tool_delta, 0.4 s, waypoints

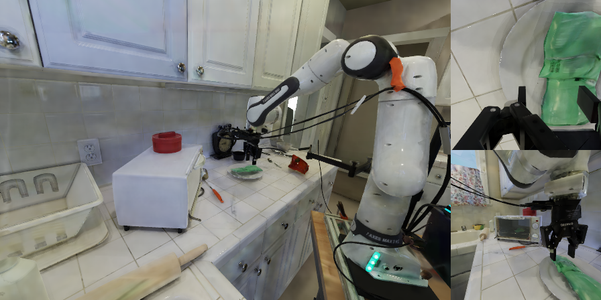R 160 352 923, 1 100 1, -44 0 90, 60. Camera 448, 2 30 95, 100 -6 0

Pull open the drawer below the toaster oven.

R573373507500493438499
